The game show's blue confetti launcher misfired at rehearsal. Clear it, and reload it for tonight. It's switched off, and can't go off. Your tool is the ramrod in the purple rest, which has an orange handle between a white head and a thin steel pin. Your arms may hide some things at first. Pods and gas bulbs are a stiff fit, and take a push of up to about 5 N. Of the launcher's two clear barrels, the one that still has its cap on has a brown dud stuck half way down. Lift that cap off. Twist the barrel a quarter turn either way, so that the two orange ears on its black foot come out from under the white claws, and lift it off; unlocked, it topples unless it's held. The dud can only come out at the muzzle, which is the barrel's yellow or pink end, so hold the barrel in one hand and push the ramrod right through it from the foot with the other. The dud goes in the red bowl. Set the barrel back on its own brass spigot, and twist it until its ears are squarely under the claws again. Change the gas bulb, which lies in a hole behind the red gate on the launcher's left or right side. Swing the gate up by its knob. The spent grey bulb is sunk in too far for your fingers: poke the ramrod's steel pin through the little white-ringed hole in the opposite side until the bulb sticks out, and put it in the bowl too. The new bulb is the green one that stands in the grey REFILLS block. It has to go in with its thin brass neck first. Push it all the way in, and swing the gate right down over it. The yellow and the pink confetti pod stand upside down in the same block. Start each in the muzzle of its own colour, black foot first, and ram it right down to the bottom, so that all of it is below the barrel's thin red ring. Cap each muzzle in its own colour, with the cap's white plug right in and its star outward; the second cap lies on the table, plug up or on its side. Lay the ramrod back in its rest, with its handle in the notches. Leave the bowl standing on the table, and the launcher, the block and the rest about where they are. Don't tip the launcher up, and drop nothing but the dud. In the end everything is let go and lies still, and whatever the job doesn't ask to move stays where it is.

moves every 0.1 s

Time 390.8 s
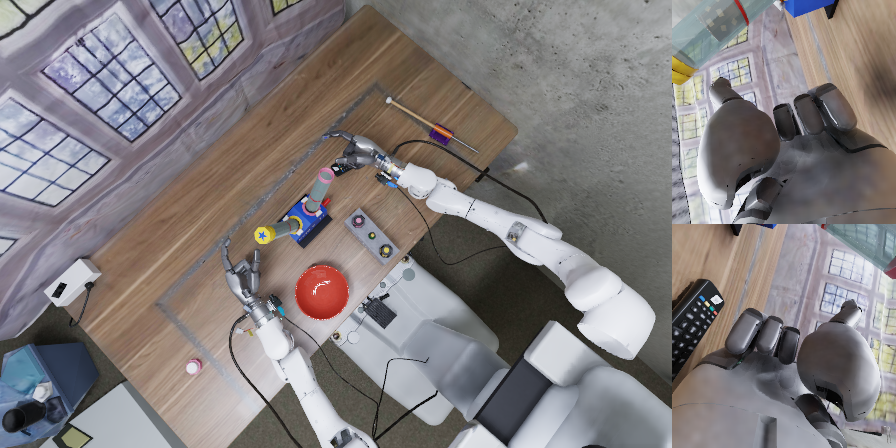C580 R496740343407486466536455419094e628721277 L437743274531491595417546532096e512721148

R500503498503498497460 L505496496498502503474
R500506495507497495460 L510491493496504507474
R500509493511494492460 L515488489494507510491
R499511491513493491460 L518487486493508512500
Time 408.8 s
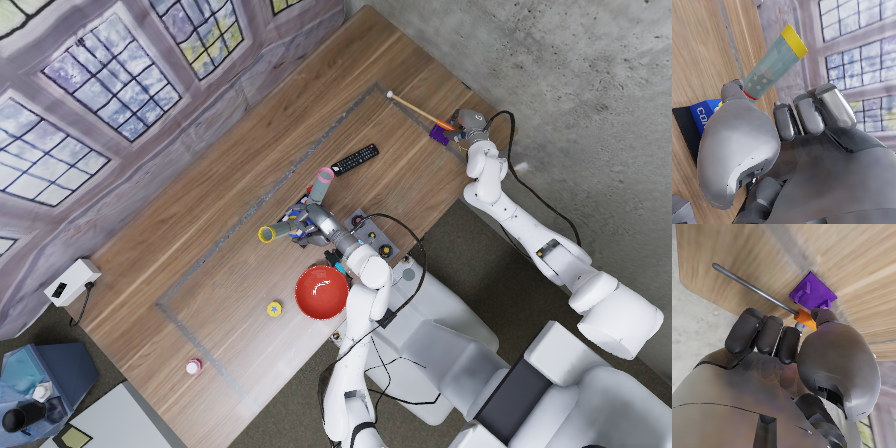C580 R591766376480597517446504416015e646723264 L468734287407534483475477594064e508717173

L479507494
L481506495e500502492
L483506496e501502493
L492507496499500499460
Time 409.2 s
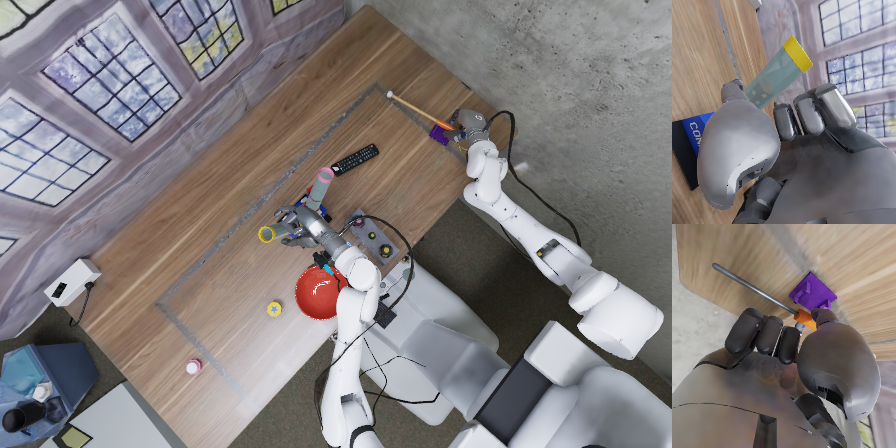C580 R591766376480597517446504416015e646723264 L461735286407533483474477594053e507717171

L498505497499500500460
L500503497500500500460
L500503497500500500465
L500503497500500500465
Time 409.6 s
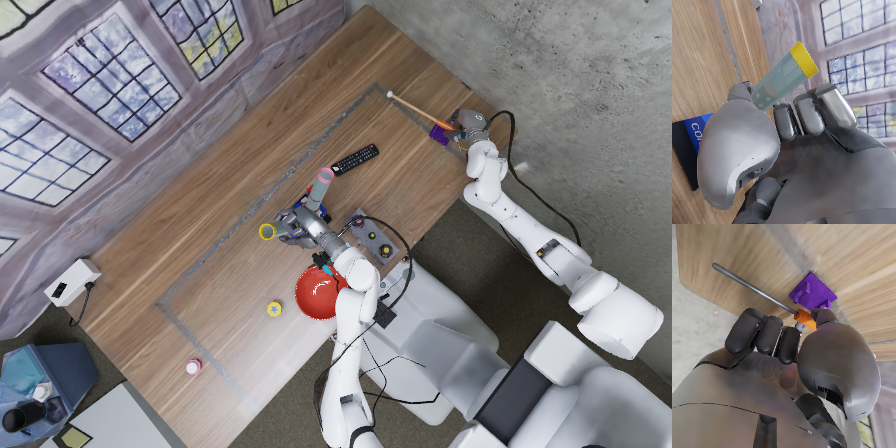C580 R591766376480597517446504416015e646723264 L461735286407533483475477594038e507717170

L500502498499500500465
L500502498501504501490
L500502498502508502490
L500502497504512504490
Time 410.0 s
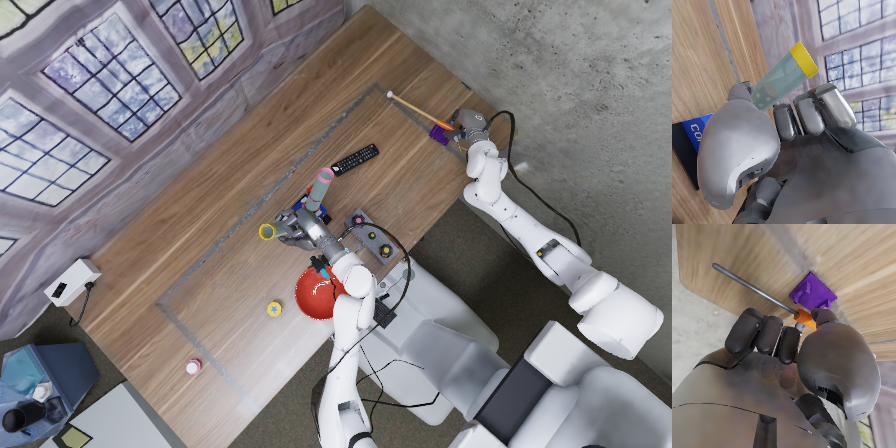C580 R591766376480597517446504416015e646723264 L461735286406532489480475595038e505717167

L500502497504515505490
L500503497505517506490
L500503497505517506490
L500503496505517506490
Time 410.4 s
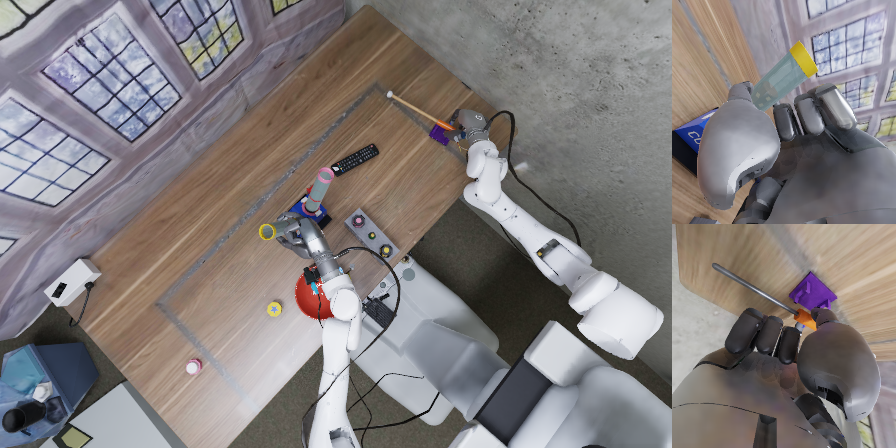C580 R591766376480597517446504416015e646723264 L461735286404524513505467594038e501714152

L500503497504517506490
L499503496504517505490
L498503497505517505490
L498503497505517506490
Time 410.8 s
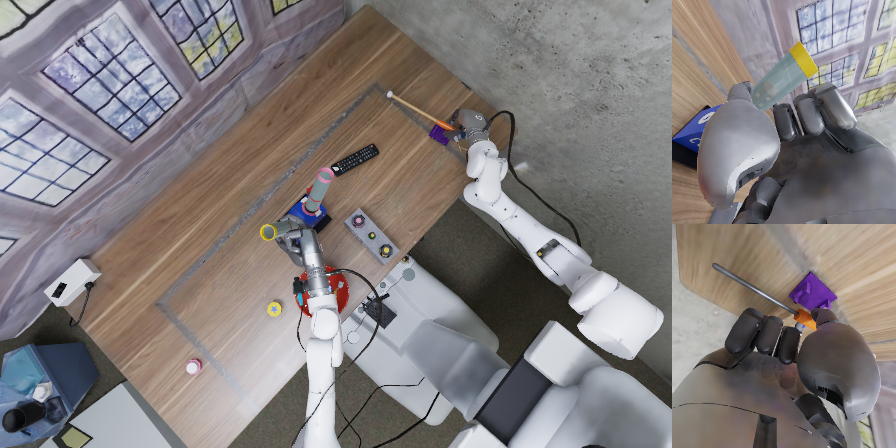C580 R591766376480597517446504416015e646723264 L461735285410514541534461586038e497708141

L498503497505517506490
L498503497505516506490
L497503497505516506490
L497503499504517505490
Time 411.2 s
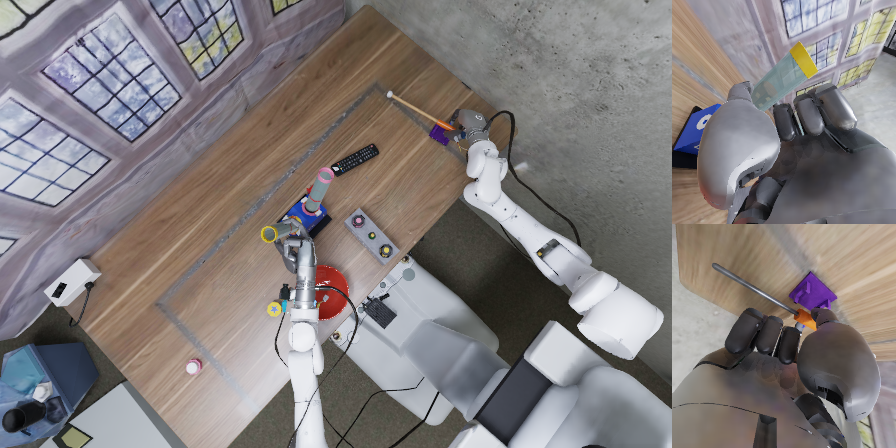C580 R591766376480597517446504416015e646723264 L461735285422503563556459572038e496706139

L497503500504517506490
L497503500504514505490
L496503501503512504490
L495497499501507503490
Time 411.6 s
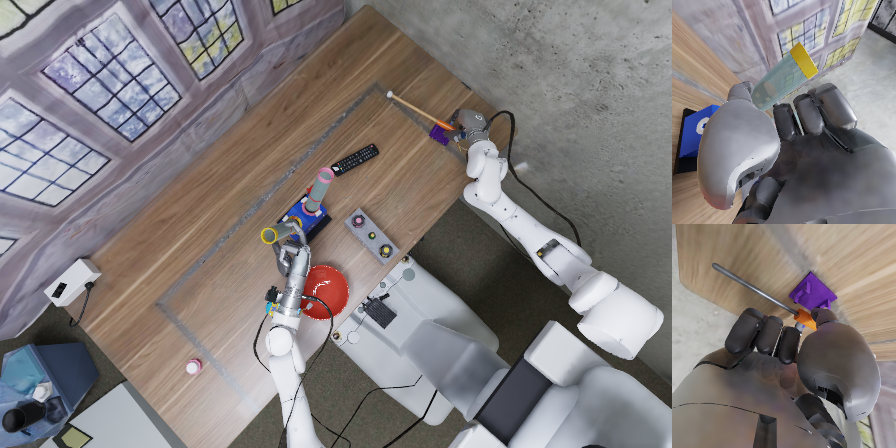C580 R591766376480597517446504416015e646723264 L461736284435495576570459558038e494706142

L494492498
L492483495
L489475494
L489478496
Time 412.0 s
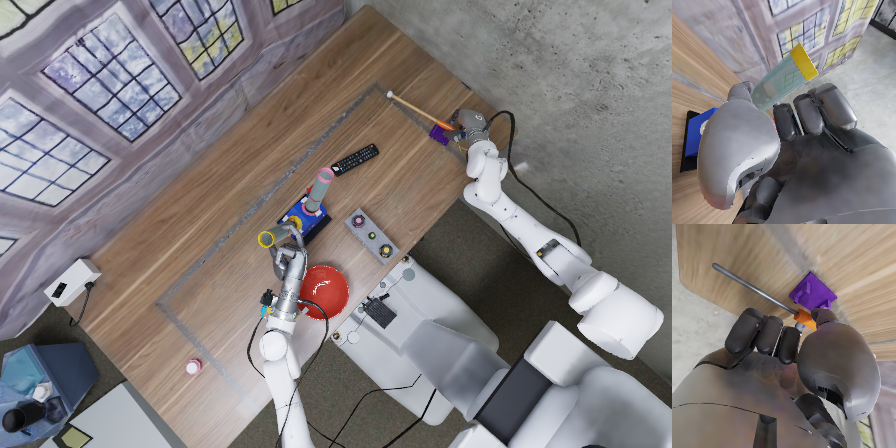C580 R591766376480597517446504416015e646723264 L459732282436496577572460557038e492703140

L495484501
L499491502
L499491503
L498491502
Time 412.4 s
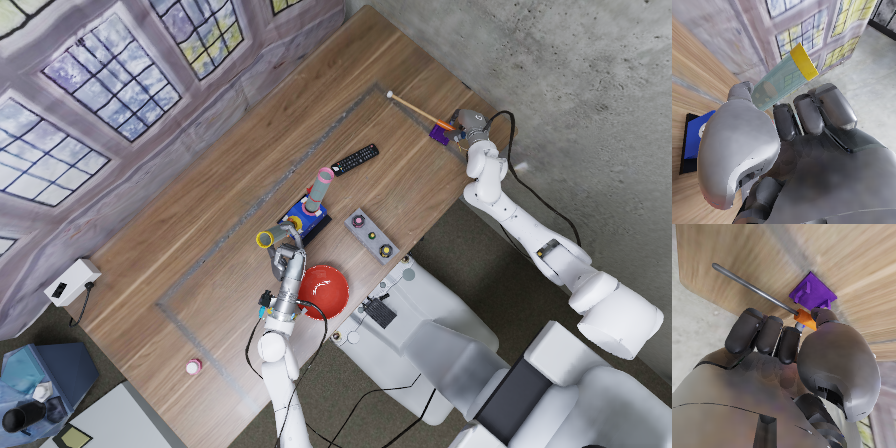C580 R591766376480597517446504416015e646723264 L459731282436496577572460557038e492702139

L498491502
L498493502
L499495501
L499497501
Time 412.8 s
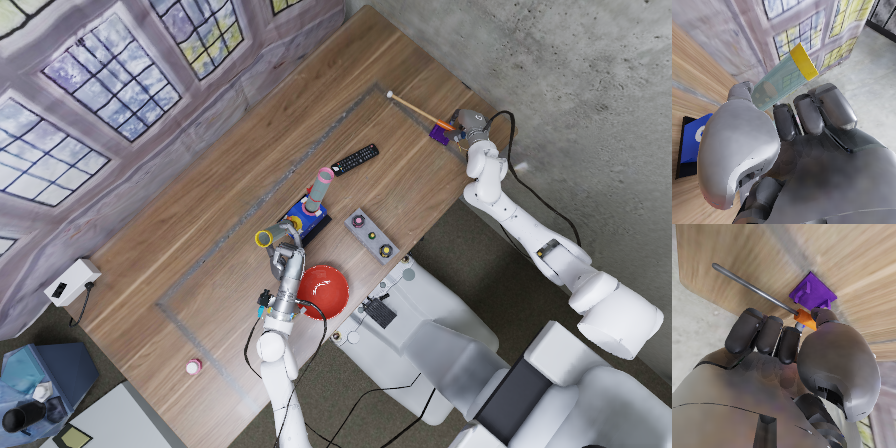C580 R591766376480597517446504416015e646723264 L458730282436495577572460557038e492702139

hold
hold
hold
hold
R496493494502496498490 L505499497500499495490
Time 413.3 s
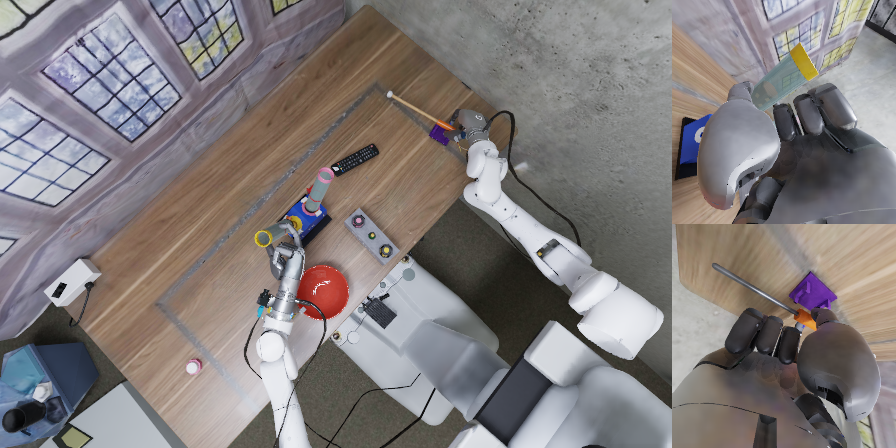C580 R591765376481597518446505416015e647723264 L458729282436495577571459557038e492702139

R492485489504492496490 L510498495501498490490
R488478482506487495490 L518502490500498485490
R487476477507484494490 L523508488499498482490
R491483482506489495490 L518507490499499487490
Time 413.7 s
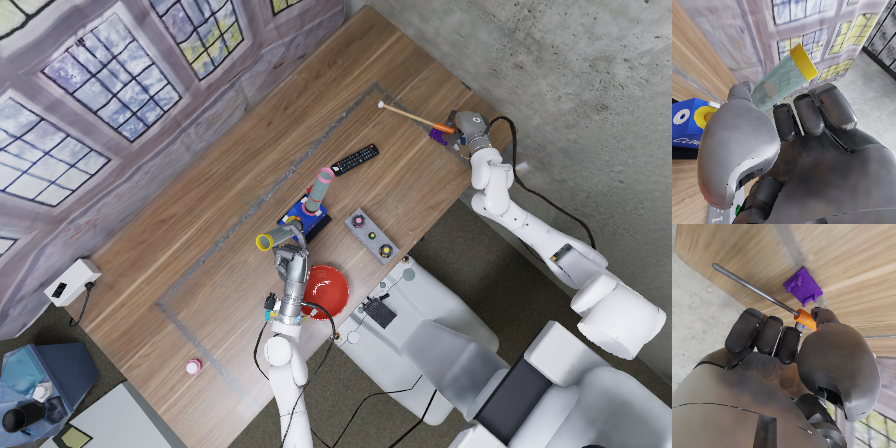C580 R586756370483596523461515409015e654720262 L463726280433506574560445558038e493701134

R492482483506489495490 L518507490499499487490
R488478480507486494490 L518507489499498484490
R492482484506489496490 L517507491499499488490
R492482484505489496490 L518508491500499487490
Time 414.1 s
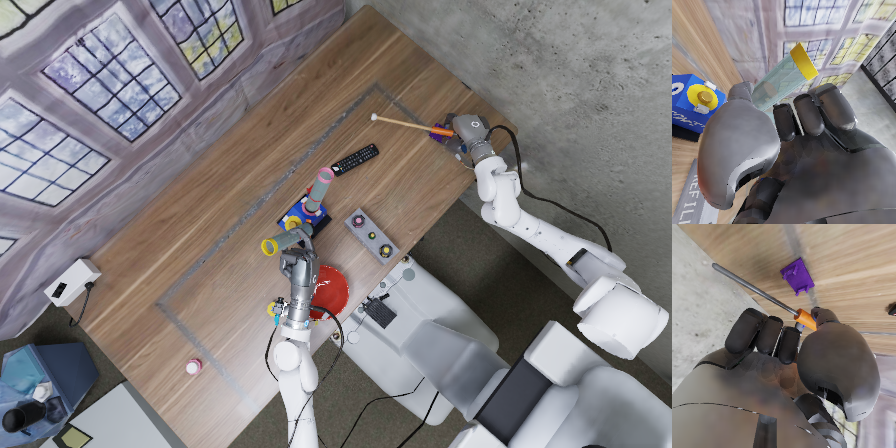C580 R582749364485595529477525406015e662717260 L468726277434517573547434559038e495701130

R490478481507487494490 L519507489500498483490
R492481485506489495490 L517507491499499488490
R492483483505489495490 L518507491499499488490
R490478481507486494490 L518508490500498483490
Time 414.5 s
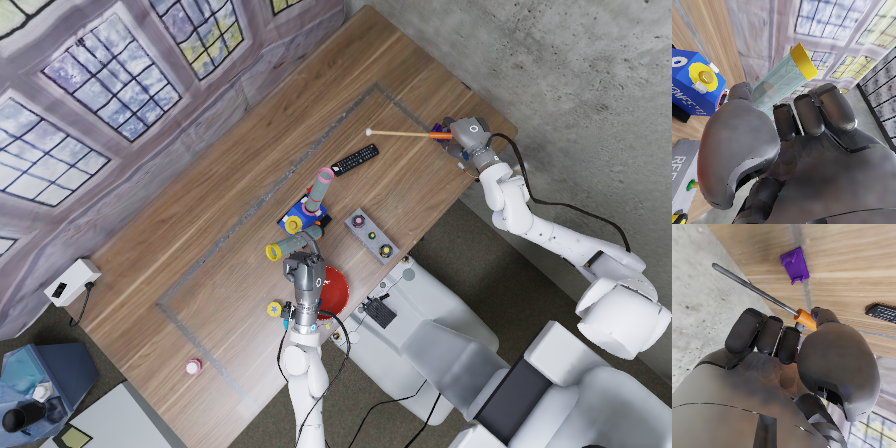C580 R578741358487593534495534406015e670711260 L472726275436529571532426559038e497701127

R491480484506489496490 L518508492500499487490
R492482484505490496490 L518509492499499488490
R489478481507487494490 L518508490500498484490
R491481484506489495490 L516507492500499487490
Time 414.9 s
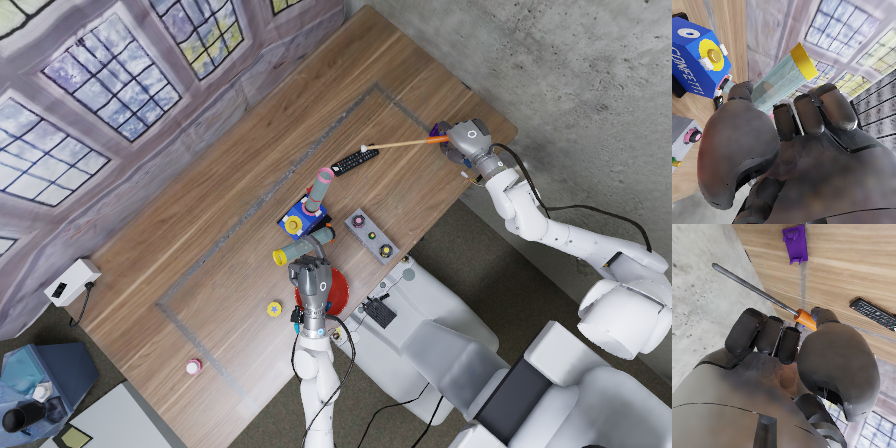C580 R574732351487590541513542410015e677705259 L478727272441540570515420558038e499701124

R492481484506489495490 L517509492499499487490
R490477481507486494490 L518509491499499484490
R491480485506489496490 L517507492500499488490
R492481485505489496490 L517508492500499487490
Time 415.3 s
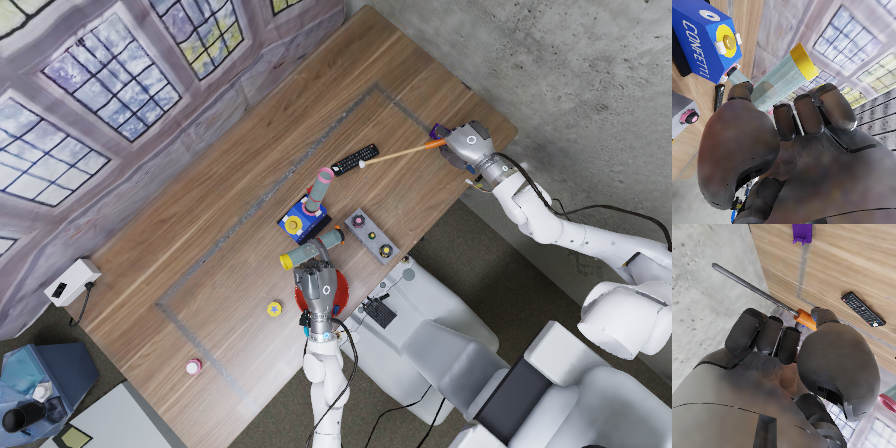C580 R571724345485588546529548417015e682698259 L482729270448550569499418558038e501701121

R489478481506487494490 L519510492500498483490
R492479485506490496490 L517509493500499488490
R491480485506489496490 L518509493500499487490
R489478481507486494490 L519508492500498483490
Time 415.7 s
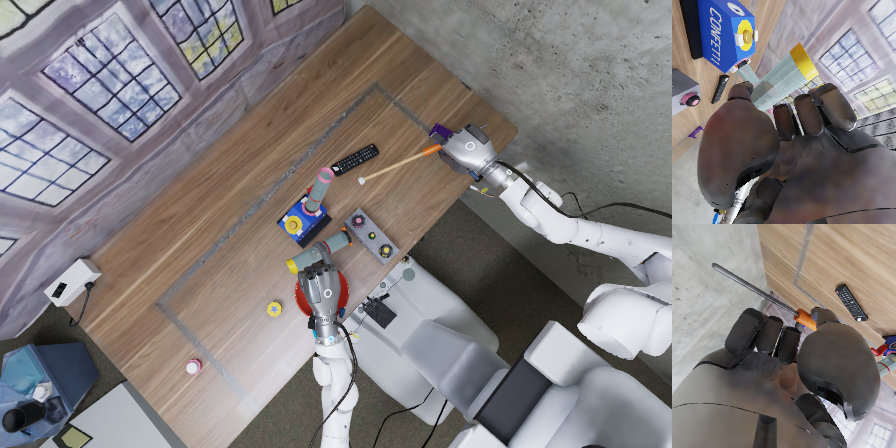C580 R567718340484585549543551426015e686693260 L486731268455557568484419557038e503702119

R491480485506489495490 L517507494500499487490
R492479486506489496490 L517508494500499487490
R489476482507487495490 L518509493500498483490
R491479486507490496490 L517507494500499487490
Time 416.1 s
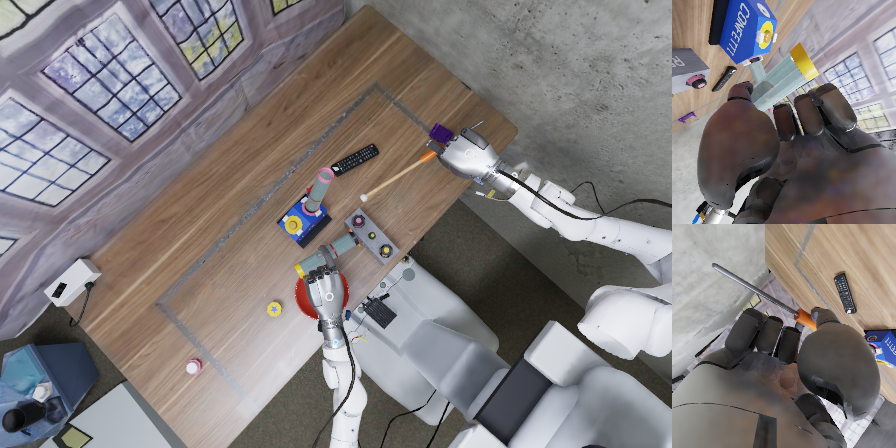C580 R563708333480581555560555441015e689686260 L492733266467566568464425555038e506703117

R491479485507489496490 L517508495500499487490
R488477481507486494490 L516509494501498484490
R490479486506489496490 L515508495501499487490
R491477487507489496490 L515508495501499487490
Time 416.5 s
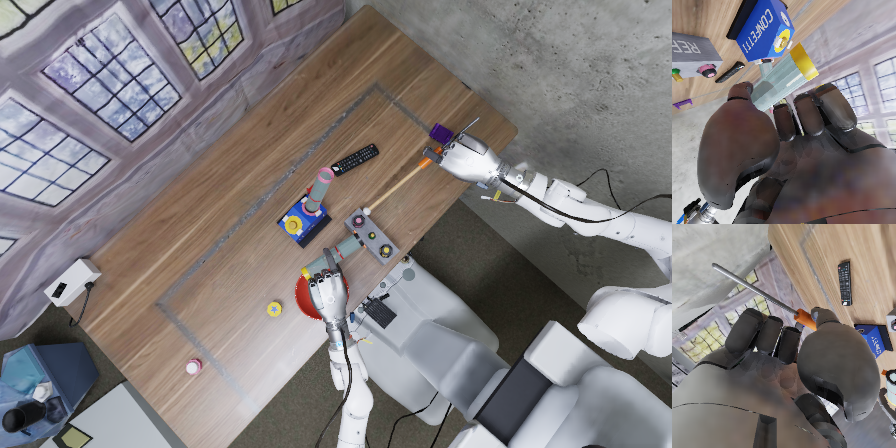C580 R559700327476578558571555456015e690682262 L495735265477570568450432553038e509704116

R489477483507487495490 L516509496501499484490
R491479487506490496490 L515508496500499487490
R492482489505492496490 L515508496500499486490
R492484489505492496490 L515509496501498483490
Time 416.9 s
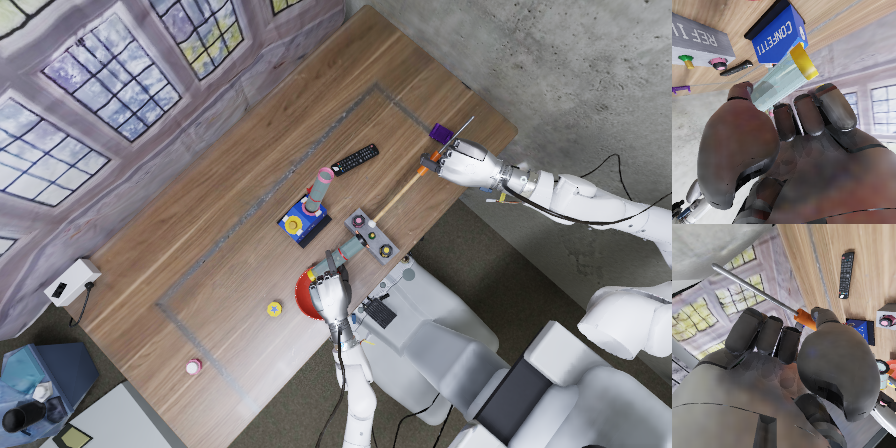C580 R555693321472575560580553471015e690678265 L499738264490573568435443551038e512706115

R494487493504494498490e498499506 L513508496501499488490
R496492496502496499490 L514508497501499487490
R496496495501497499490 L514509497501499484490
R496497496 L512507497501499488490
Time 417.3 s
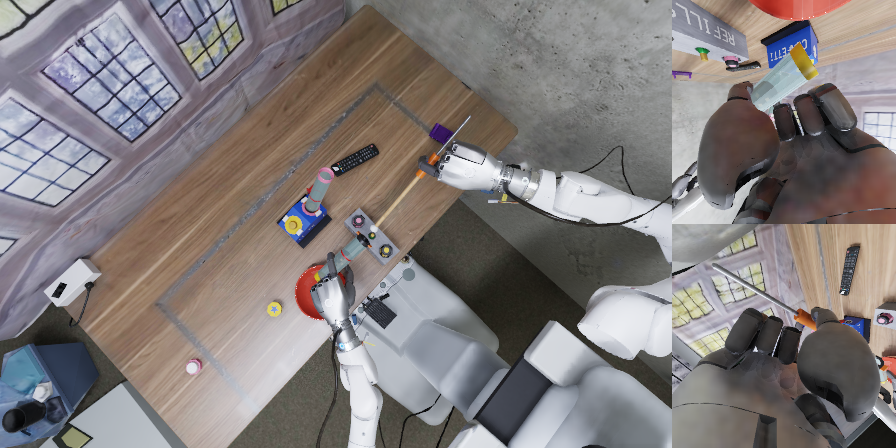C580 R553690319471574561583552477015e689677267 L502741263502573569424456548038e515707114

R496500496 L510506497501499491490
R496501495 L510506498501499490490
R496503494501499500490 L510507498500500490490
R496503495 L509507498500500491490
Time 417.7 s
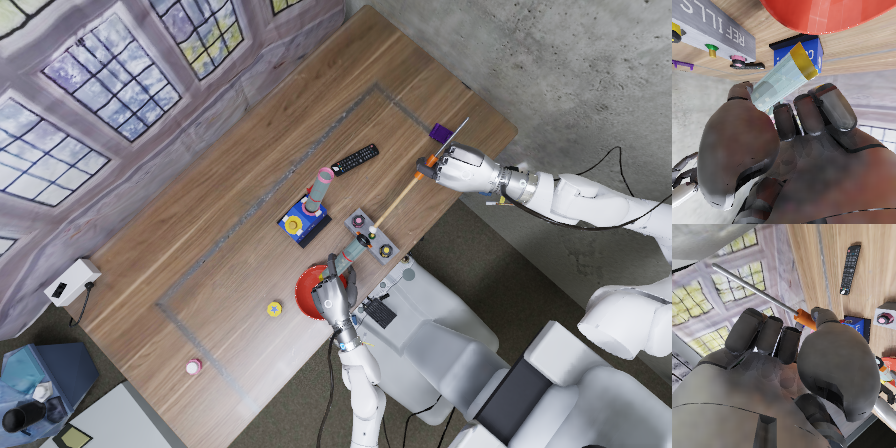C580 R552691318471573562583552478015e689677268 L504743263509571570419465547038e517709114

R496503494 L509508498500499490490
R497502495 L508506498500499493490
R498502496 L508506498500500494490
R499501498 L507506498500500493490
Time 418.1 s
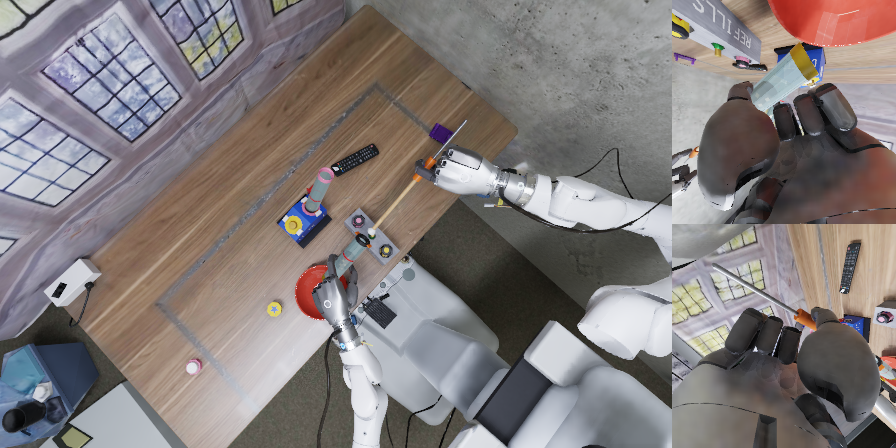C580 R552691317470573562583552479015e689678268 L505744263515570570415473545038e519710114

R499501498 L507505498500500495490
L506503498
L506503498
L505503499
L505502499
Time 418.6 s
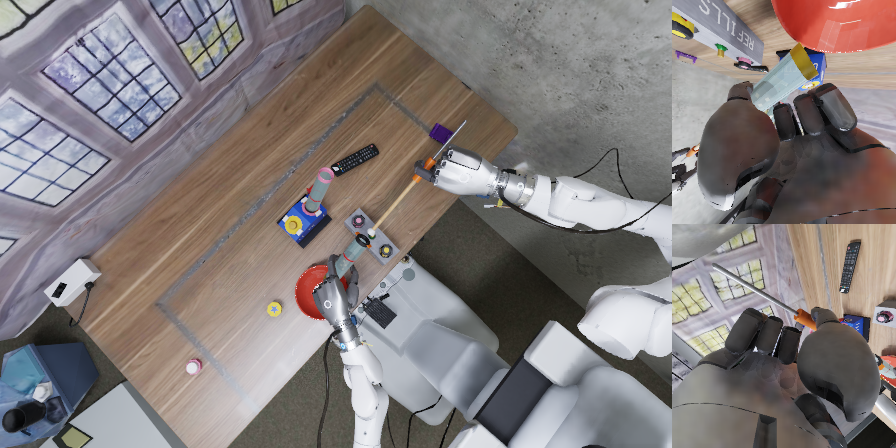C580 R552691317470573561583552479015e689677268 L505745263517569570414475545038e520710113

L504502499
L503501499
L502500500
hold
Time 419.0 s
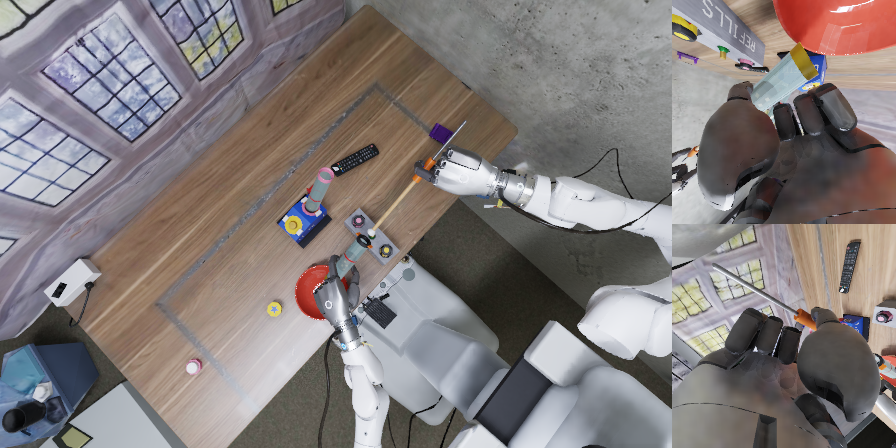C580 R552691317470573561583552479015e689677268 L506745262517569570414476545038e520710113

hold
R496503498499499500490
R492506496
R491507495
R493507495
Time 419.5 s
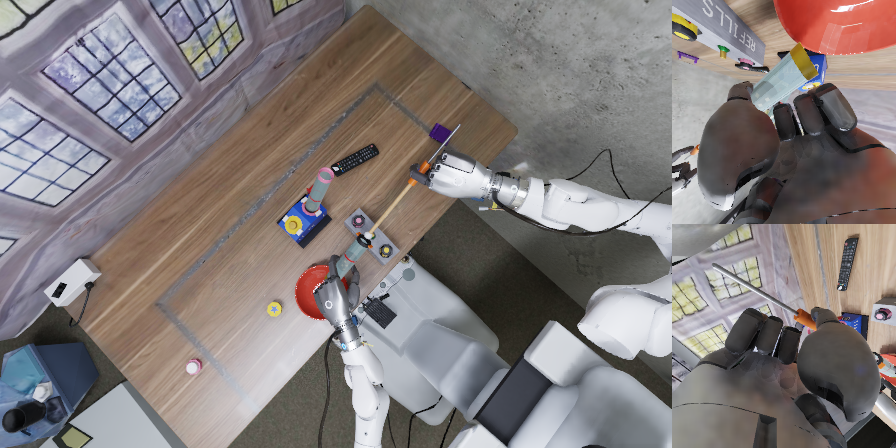C580 R549693315470574560583552479015e688677270 L506745262517569570414476545038e520710113

R494506494
R495505494
R497503496
R497503496
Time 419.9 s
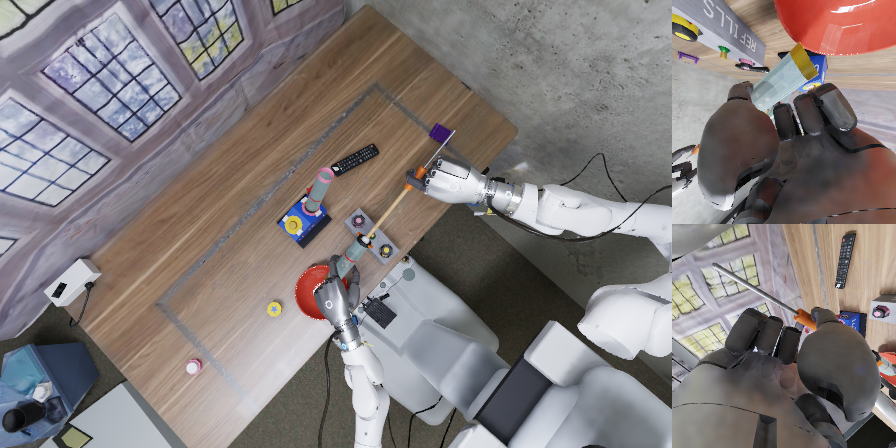C580 R547696313469574560583552479015e687677271 L506745262517569570414476545038e520710113

R496503497
R496503496
R497503497
R498501499
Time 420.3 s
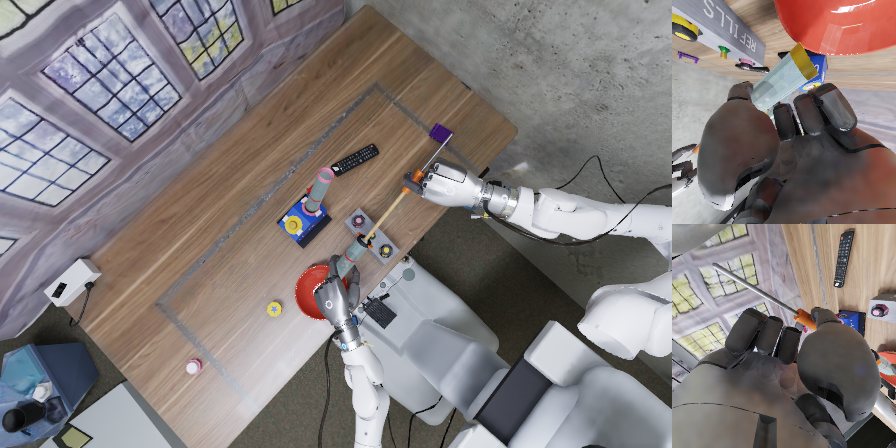C580 R546697311470574560583551479015e687677272 L506745262517569570414476545038e520710113

hold
hold
R500498501
R500498501
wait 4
R495506495
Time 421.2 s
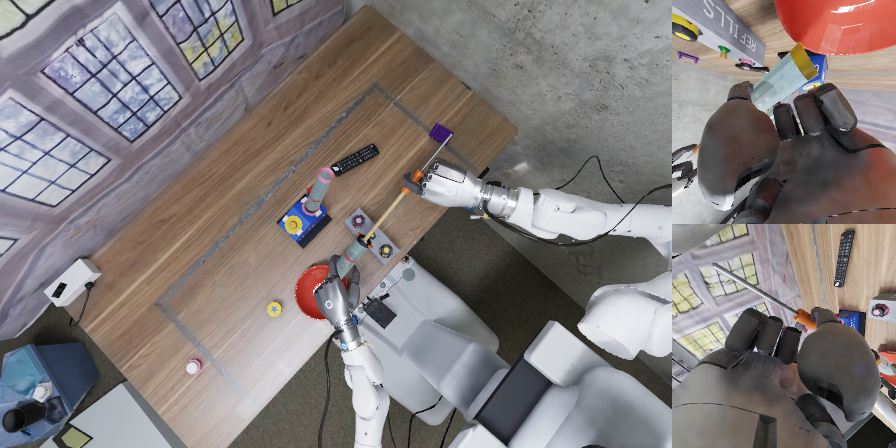C580 R546697311470573561583552479015e686677273 L506745262517569570414476545038e520710113

R489513489
R485519481
R484521479
R484521478
